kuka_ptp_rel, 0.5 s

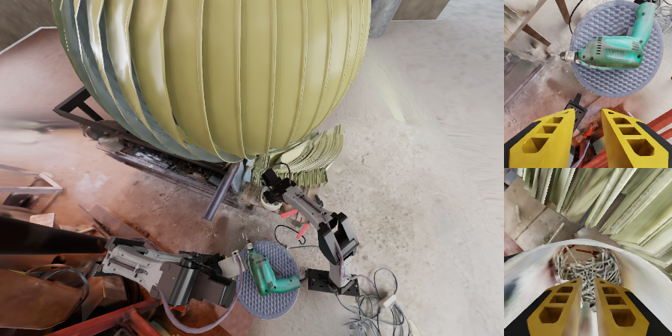R joints 40 119 93 -50 1 4, 348 -21 56, 20 14 -97, 58 -81 0, 13. L joints -97 61 71 -85 -11 -37, 8 123 214, 16 -27 -95, -85 -52 1, 30. Camera 53 5 887, 48 11 -87, 12 -99 -6

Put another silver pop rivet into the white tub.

R: PTP_REL {A1 1.79, A2 -6.70, A3 6.41, A4 -4.27, A5 -1.03, A6 -0.81}
R: GRIP(12.0)
L: GRIP(30.3)
